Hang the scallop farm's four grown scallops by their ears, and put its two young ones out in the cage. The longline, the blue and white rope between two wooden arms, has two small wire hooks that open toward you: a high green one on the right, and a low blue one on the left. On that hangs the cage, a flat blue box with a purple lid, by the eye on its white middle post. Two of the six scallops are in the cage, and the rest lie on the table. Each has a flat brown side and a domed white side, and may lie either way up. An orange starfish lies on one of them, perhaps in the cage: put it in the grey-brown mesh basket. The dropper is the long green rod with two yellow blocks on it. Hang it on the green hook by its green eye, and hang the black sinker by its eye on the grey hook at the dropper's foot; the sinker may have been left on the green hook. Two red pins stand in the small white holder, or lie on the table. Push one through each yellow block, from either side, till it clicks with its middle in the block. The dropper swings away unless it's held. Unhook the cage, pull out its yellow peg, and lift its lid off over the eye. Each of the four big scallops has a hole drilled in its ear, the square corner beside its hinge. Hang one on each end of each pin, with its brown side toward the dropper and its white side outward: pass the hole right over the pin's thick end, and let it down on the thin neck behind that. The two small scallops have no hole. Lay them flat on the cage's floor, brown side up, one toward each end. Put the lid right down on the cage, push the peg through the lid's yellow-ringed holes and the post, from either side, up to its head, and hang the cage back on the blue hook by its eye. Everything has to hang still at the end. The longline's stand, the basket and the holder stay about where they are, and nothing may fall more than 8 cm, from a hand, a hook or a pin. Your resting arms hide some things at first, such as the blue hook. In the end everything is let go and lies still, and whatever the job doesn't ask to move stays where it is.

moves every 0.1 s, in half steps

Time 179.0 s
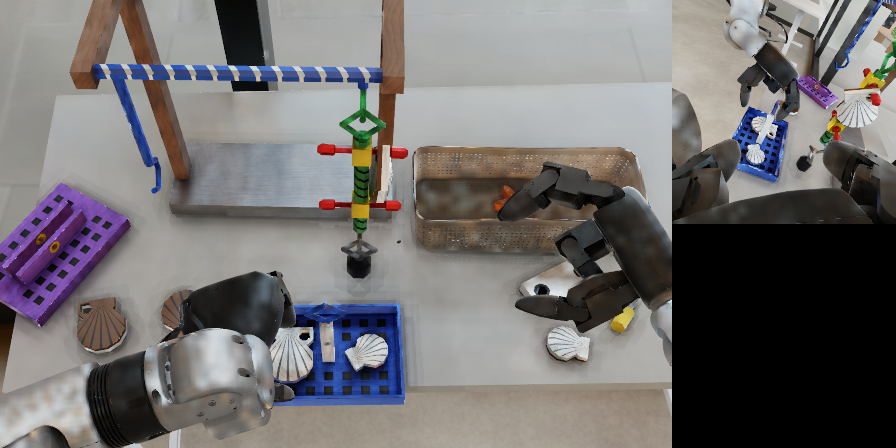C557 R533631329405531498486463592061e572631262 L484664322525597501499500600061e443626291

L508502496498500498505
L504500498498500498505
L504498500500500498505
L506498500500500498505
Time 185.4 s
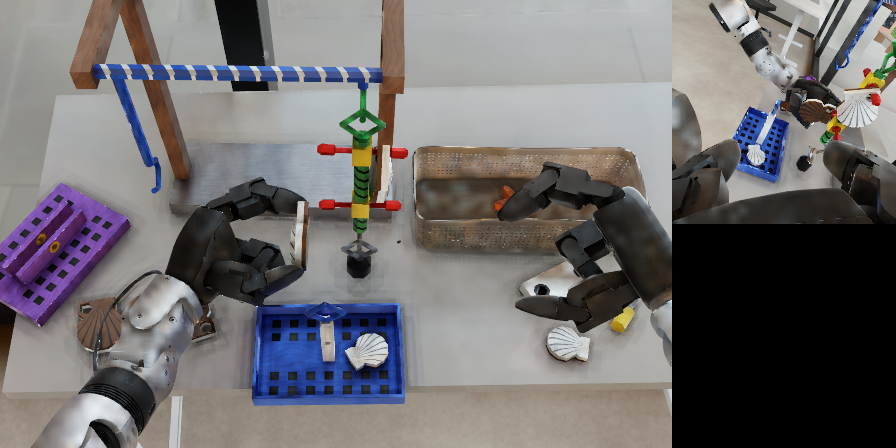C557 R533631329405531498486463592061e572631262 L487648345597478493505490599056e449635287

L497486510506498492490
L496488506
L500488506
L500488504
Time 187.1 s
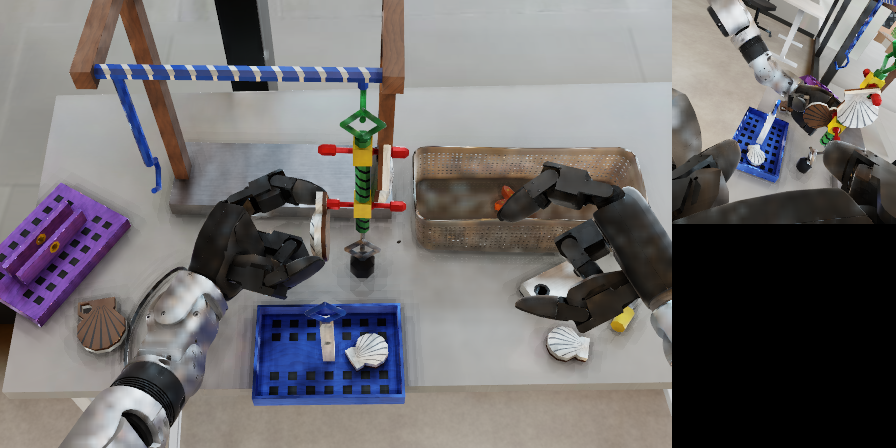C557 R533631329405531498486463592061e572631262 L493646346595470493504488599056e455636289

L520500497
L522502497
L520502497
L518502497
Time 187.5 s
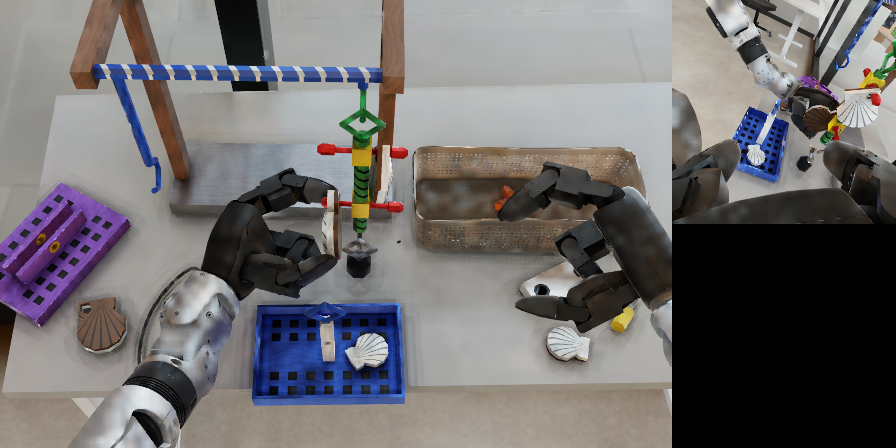C557 R533631329405531498486463592061e572631262 L495645347595469493503488599056e456636289

L514506497
L516506495
L512506495
L506504496
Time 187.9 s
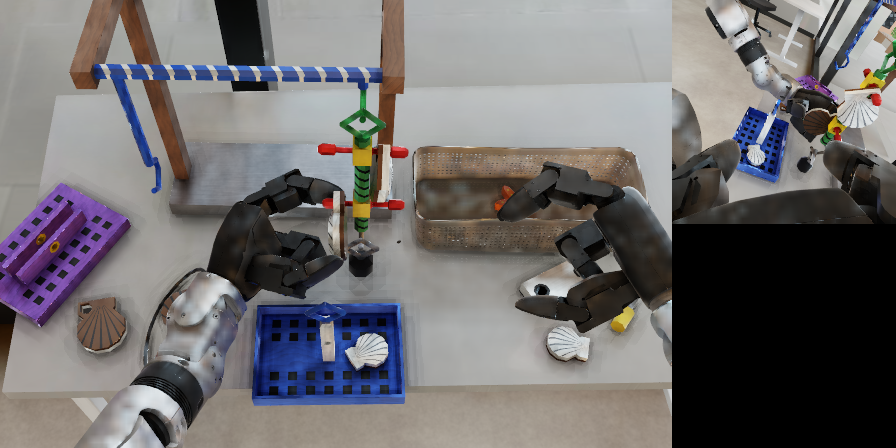C557 R533631329405531498486463592061e572631262 L496646346595469493503488599056e457636289

L506504496
L506504496
L506504496
L504502498
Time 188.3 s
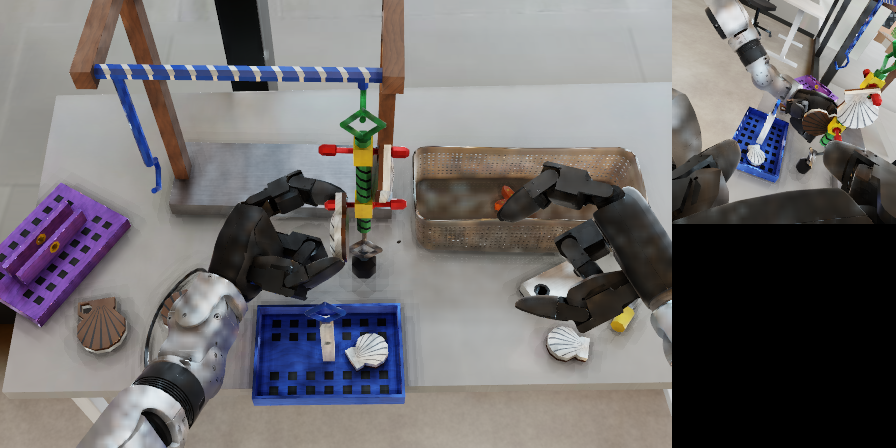C557 R533631329405531498486463592061e572631262 L497646346595470492504487599056e458636289

hold
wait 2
L504500500
L504498498
L508500498
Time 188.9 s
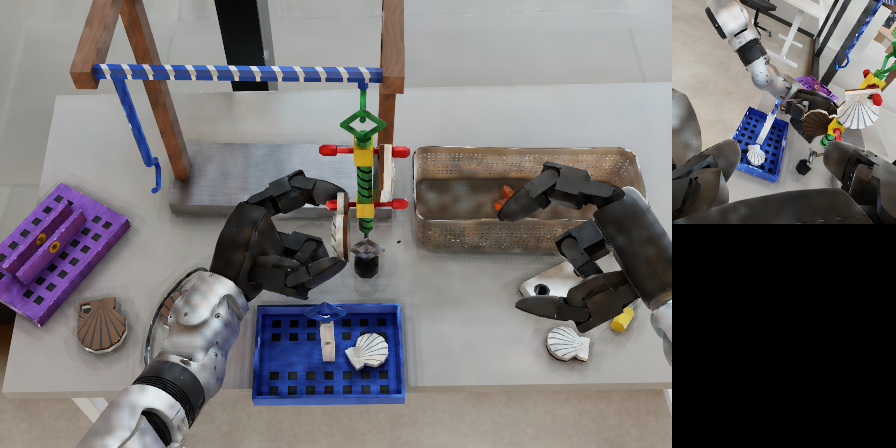C557 R533631329405531498486463592061e572631262 L497646346595470492504487599056e458636289

L510500498
L506504500
L504504500
hold
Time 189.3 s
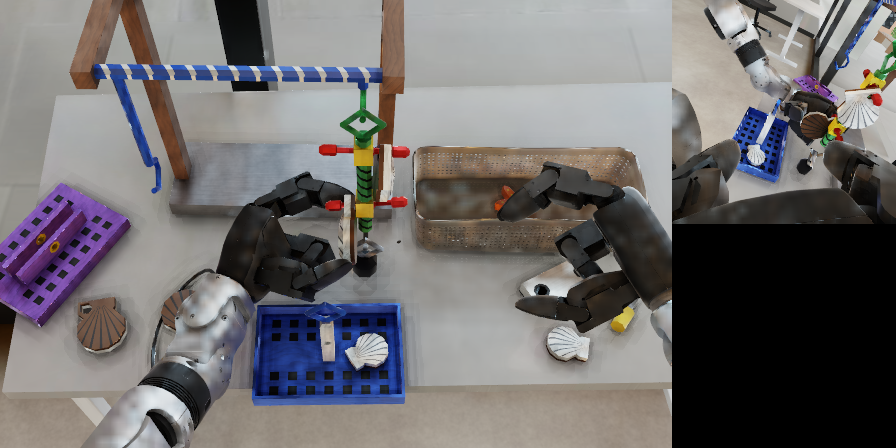C557 R533631329405531498486463592061e572631262 L499646346595470492505488599056e458636289

hold
hold
hold
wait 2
R500500500500500500480 L498502500500500500522
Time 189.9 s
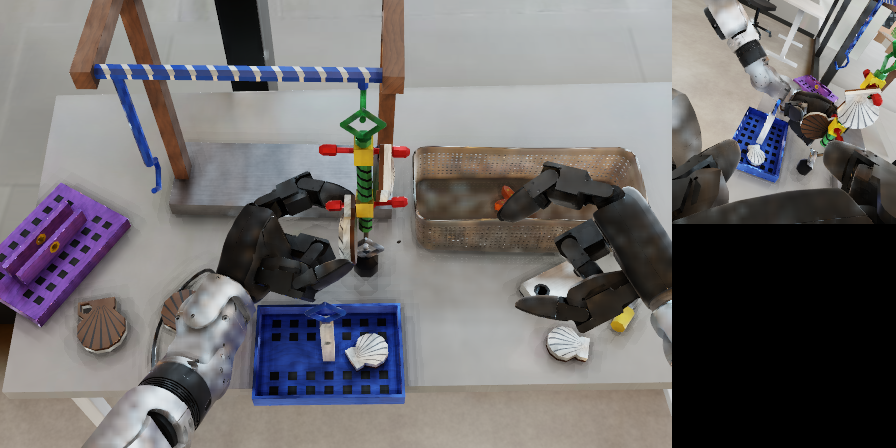C557 R533631329405531498486463592060e572631262 L499646346595470492505487599056e459636289

R500500500500500500480 L498500500500500500522
R500500500500500500486 L498502500500500500519
R500500500500500500494 L500498500500500498513
L500498500500500500509
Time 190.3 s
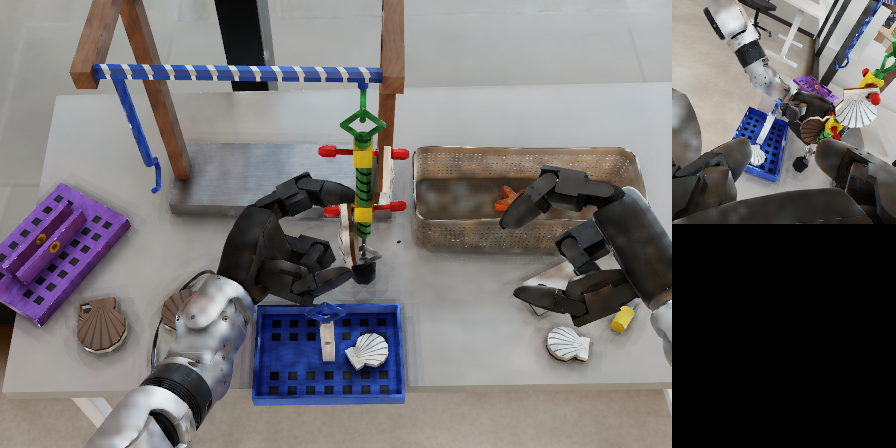C557 R533631329405531498486463592046e572631262 L499647346595470492505487599066e459636289

L498498502500498500507
L500498500500500500506
L500502500500500500506
L500502500500500500506
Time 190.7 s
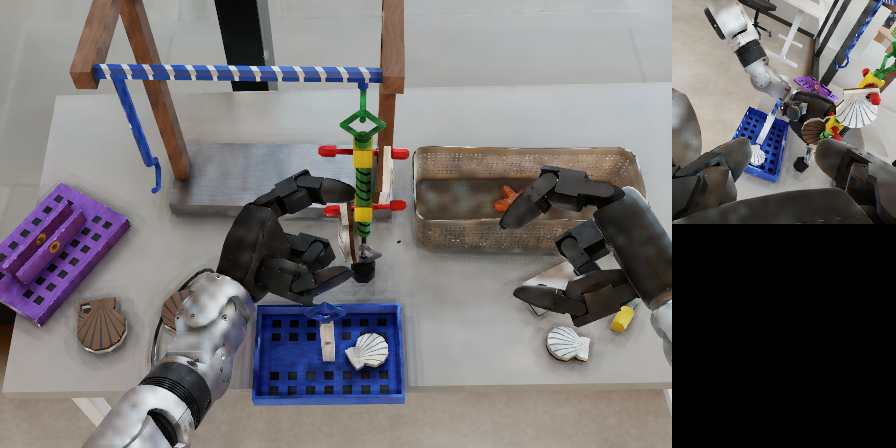C557 R533631329405531498486463592046e572630262 L499646346595470492505487599068e458636289

R505486474494498504500 L486502501500500500505
R509472447486498507500 L474496501500500500505
R509460433483496511500 L468496502500498500505
R505452432483494513500 L472492499500496502505
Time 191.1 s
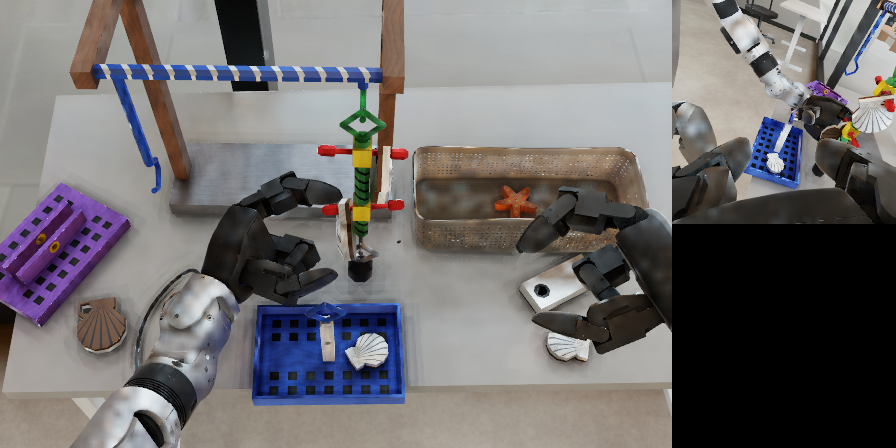C557 R535628321404528495487471595046e575627255 L495647346596472492505487599068e455636288

R507452432483496513500 L472488499502494502505
R507454434485496513500 L474486497502494504505
R505462436480498509500 L479486483502488510505
R507464440480502505500 L477484473505480516505
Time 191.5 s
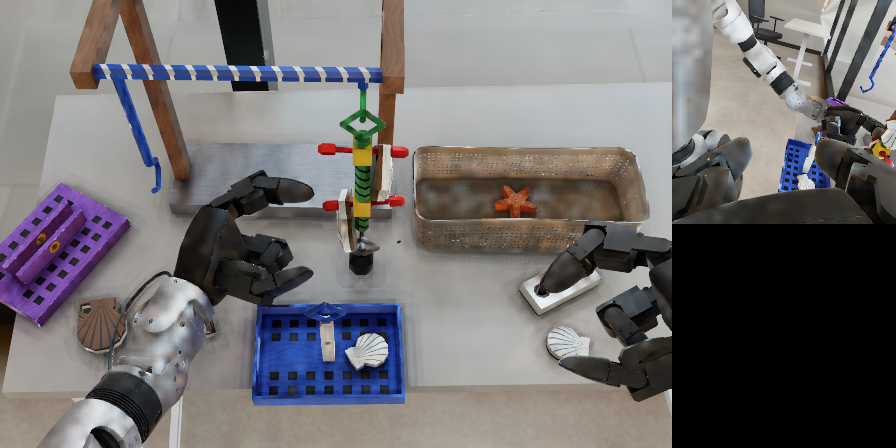C557 R537623310403522492487480597046e578622246 L489645346597475498499487599068e449636286

R504486458480510495500 L478482451509478520505
R501504476481514487500 L487482437509478520505
R498526496483520477500 L475486431511474521505
R498542504481524473500 L474486427511474521505
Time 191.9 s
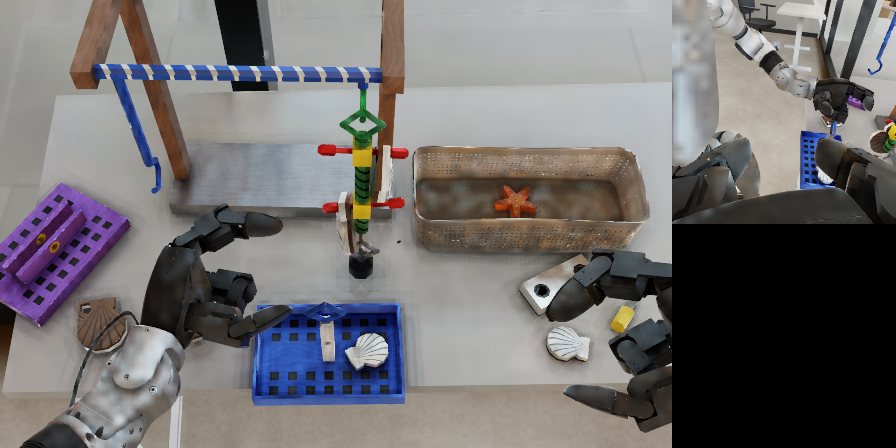C557 R537623305405530497494493600046e580615242 L483645334599491514484483597068e434633275

R498550508479526471500e509460520 L484488453509484514505
R498554508477526471500e509456530 L495484480508494506505
R496558508477524471500 L500488500506498500505
R494560508477524473500 L496494502504498500505
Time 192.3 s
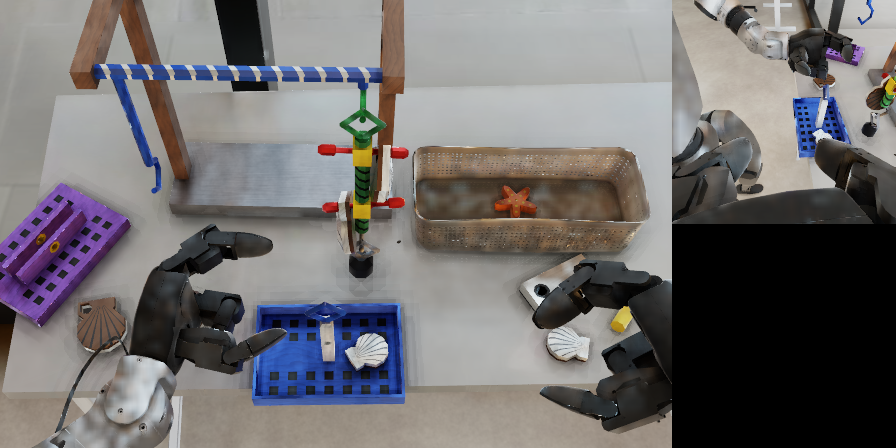C557 R535629307411546505506501600046e581609247 L482644330598495518481479596068e430631271

R483572513479518471500 L496494502504498500505
R473578517481514471500 L496494502504498500505
R461592516478506469500 L496496502502498500505
R461592518482502469500 L496496502502498500505
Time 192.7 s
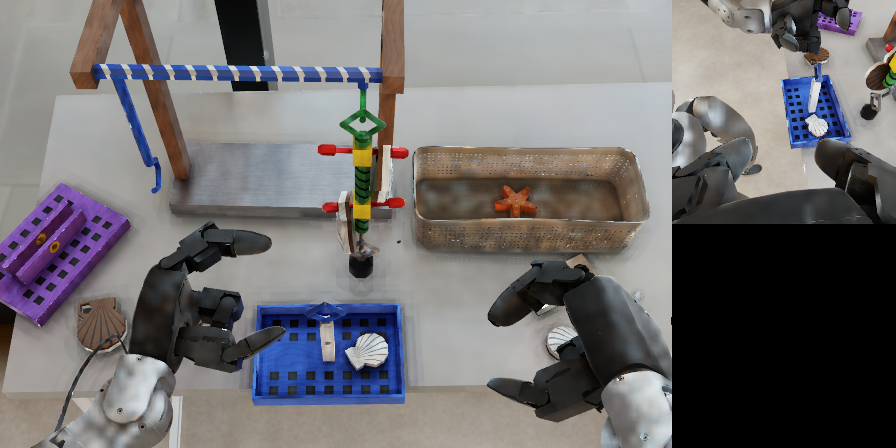C557 R527639312420559508512504599046e577616265 L482643330598494519481478596068e430631271

R469578520486500469500 L498500500500500500505
R467568526495498470500 L498500500500500500505
R461562530497496472500 L498500500500500500505
R460558532501494474500e449518557 L498500500500500500505
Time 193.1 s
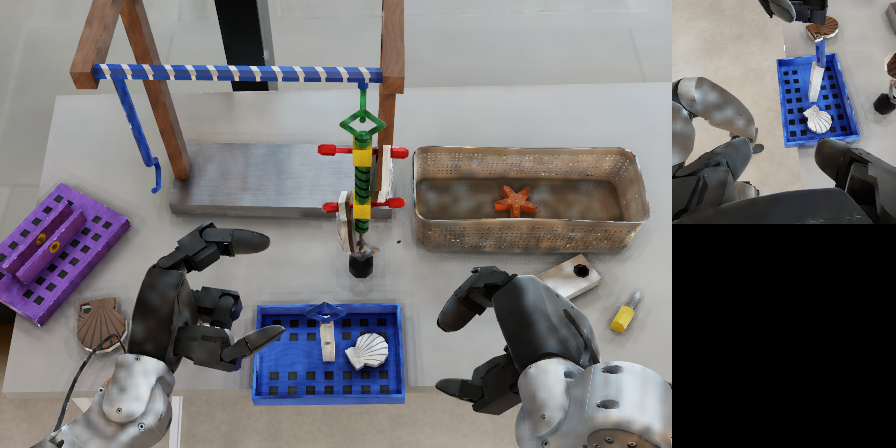C557 R520648315428569503510506599046e569624276 L482643330598494519480478595068e430631271

R462556536503496472500e449508553 L500500500500500500505
R460556536503496472500 L500502500500500500505
R456554532501494476500 L500502500500500500505
R481538525503498482500 L500502500500500500505
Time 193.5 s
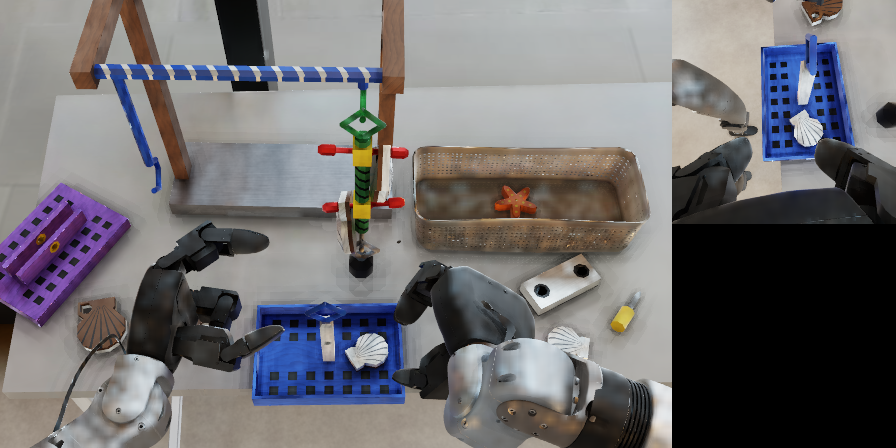C557 R511658322439579501506504600046e558626286 L482643330598494519480478595069e430631271

R483530521503498484500 L500500500500500500505
R481524519503496488500 L500500500500500500505
R475522519503496488500 L502500500500500500505
R485520519503498488500 L502500500500500500505
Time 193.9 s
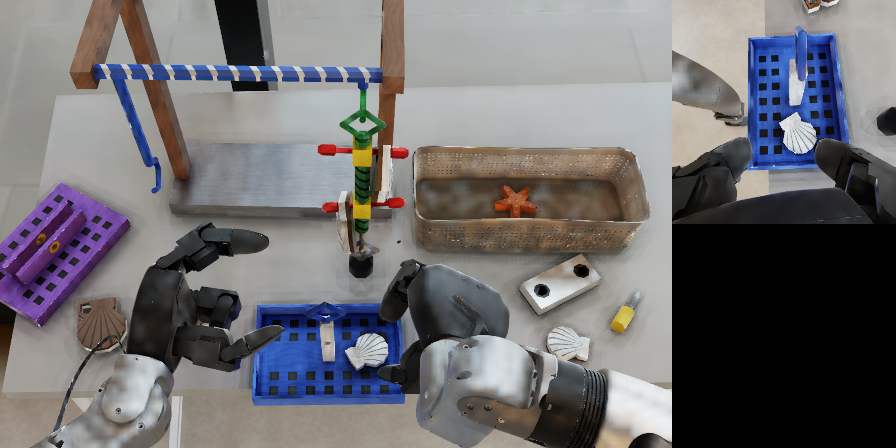C557 R508662324443582501505503600046e554626288 L482643330598494519480478595069e430631271

R485516515503496490500 L500500500500500500505
R489512515504498492500 L500500500500500500505
R489510513504498492500 L500500500500500500505
R487508511504498494500 L500500500498500500505
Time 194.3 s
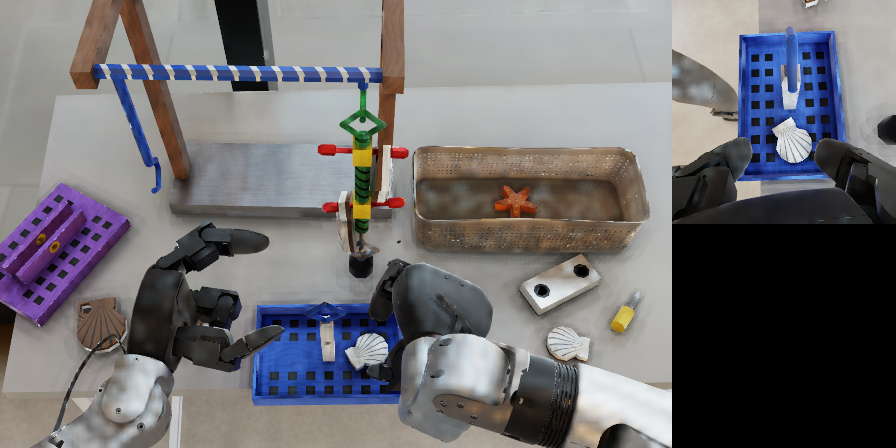C557 R506665326447585500504502600046e550626290 L482643330598494519480478595069e430631271

R489508513504496494500 L500500500500500500505
R489506511504496494500e487488513 L500500500500500500505
R494502508504498494500 L500500500500500500505
R496502502 L500500500500500500505
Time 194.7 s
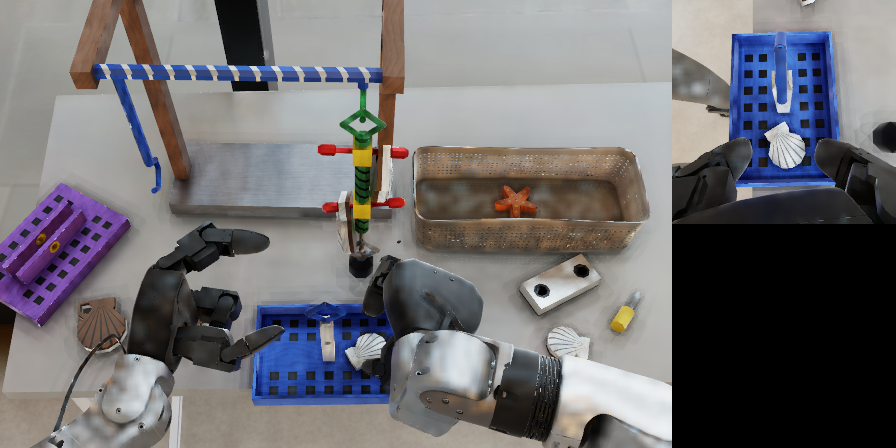C557 R505666327449586501503501600046e548625291 L482643330598494519480478595069e430631271

L500500500500500500505
R496498502 L500500500500500500505
R496498502 L500500500500500500505
L500500500500500500505
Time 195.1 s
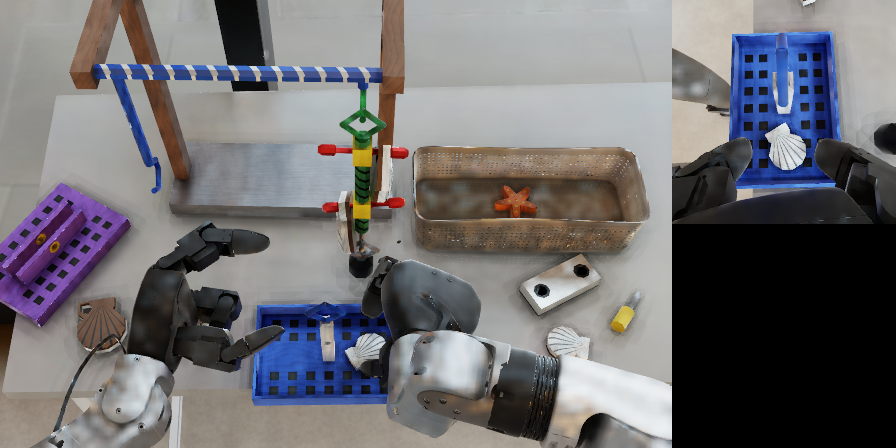C557 R504666327449586501503501600046e548625291 L482643330598494519480478595069e430631271

L500500500500500500505
L500500500500500500505
R500514502 L500500500500500500505
R500526502500502500500 L500500500500500500505
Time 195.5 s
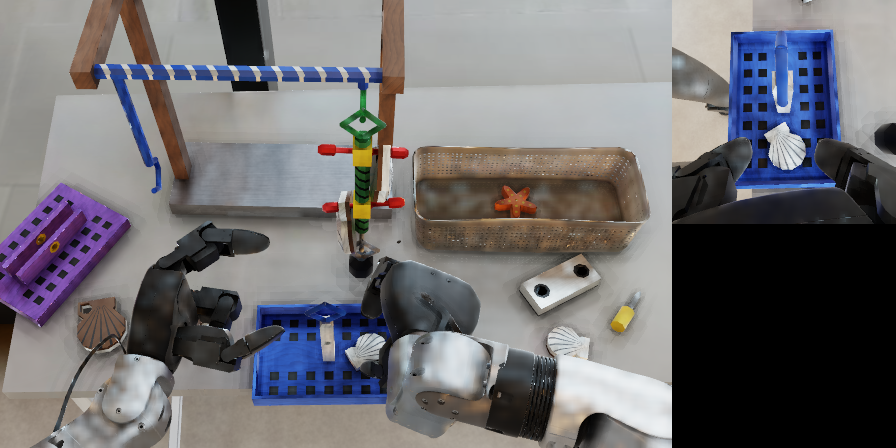C557 R504667328450587501503501600046e548626291 L482643330598494519480478595069e430631271

R498528502 L500500500500500500505
R500526500 L500500500500500500505
R500524500500502502500 L500500500500500500505
R500522500 L500500500500500500505
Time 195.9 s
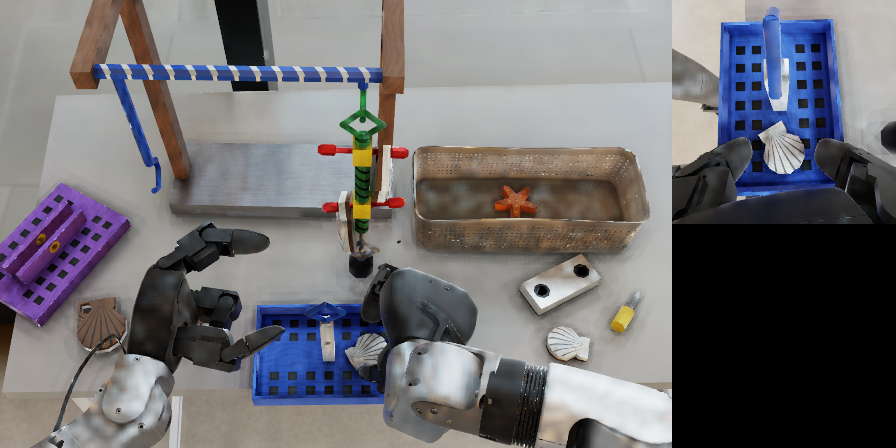C557 R504671328450586502505500600046e547627291 L482643330598494519480478595069e430631271

R500518498 L500500500500500500505
R502518498 L500500500500500500505
R500520498 L500500500500500500505
R500518498 L500500500500500500505
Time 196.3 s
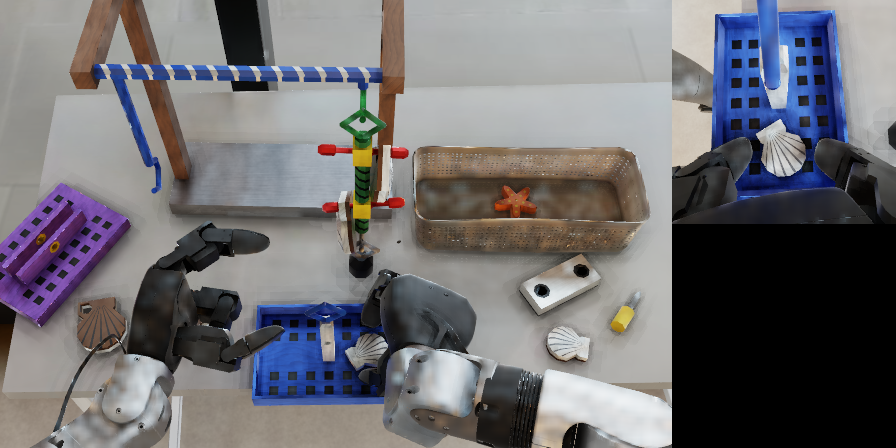C557 R504673328449586503505500600046e546628290 L482643330598494519480478595069e430631271

R500512498 L500500500500500500505
R500508496 L500500500500500500505
R500506496 L500500500500500500505
R500506496 L500500500500500500505
R500504496 L500500500500500500505
R500504496 L500500500500500500505
R500504496 L500500500500500500505
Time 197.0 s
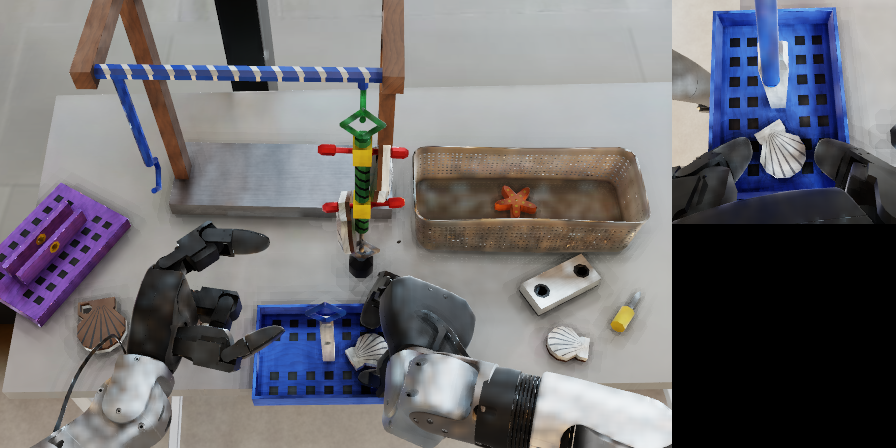C557 R504674328449586503505500600046e546629290 L482643330598494519480478595069e430631271

R500504496 L500500500500500500505
R500504498 L500500500500500500505
R500504498 L500500500500500500505
R500504496 L500500500500500500505
R502504496 L500500500500500500505
R500504496 L500500500500500500505
R500504496498502498460 L500500500500500500505
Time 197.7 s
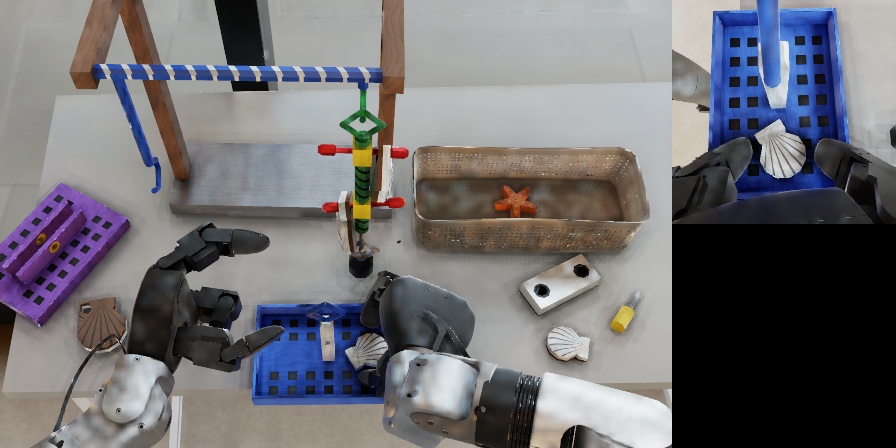C557 R504674328449586503505500600041e546629290 L482643330598494519480478595069e430631271

R502504496498502498460 L500500500500500500505
R502502500498502500468 L500500500500500500505
R502500502498500500473 L500500500500500500505
R502500502500500500473 L500500500500500500505
